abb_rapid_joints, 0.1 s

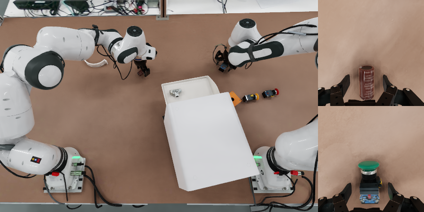R joints -13 32 28 -119 -24 146 68, 556 -368 17, -1 0 -100, -59 -81 0, 77. L joints -17 42 -22 -100 24 138 -1, 534 135 16, 0 0 -100, -77 -63 0, 70. Camera -78 8 1035, 35 2 -94, 0 -100 -2
T_ROB_R: MoveAbsJ [-13.4,32.2,28.4,-119.1,-24.4,145.8,68.4], vmax, fine, tool0;
T_ROB_R: g_MoveTo 77.3;
T_ROB_L: MoveAbsJ [-16.9,42.3,-22.3,-100.1,24.0,138.1,-0.7], vmax, fine, tool0;
T_ROB_L: g_MoveTo 70.1;

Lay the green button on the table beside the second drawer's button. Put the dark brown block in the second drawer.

T_ROB_R: g_MoveTo 46.2;
T_ROB_L: MoveAbsJ [-16.8,42.5,-22.4,-99.7,23.7,137.5,-0.6], vmax, fine, tool0;
T_ROB_L: g_MoveTo 35.7;
